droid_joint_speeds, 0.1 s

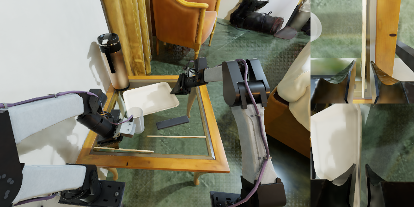R joints 11 143 104 -12 -44 20, 518 -17 21, 32 77 -55, 28 -63 -72, 16. L joints 2 70 36 -56 30 92, 168 200 52, 1 -50 -87, -100 0 -1, 24. Camera -88 -2 567, 68 11 -73, 10 -99 -5

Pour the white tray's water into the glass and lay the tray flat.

[0.00, 0.00, 0.00, 0.00, 0.00, 0.00, 0.81, 0.00, 0.00, 0.00, 0.00, 0.00, 0.00, 0.72]
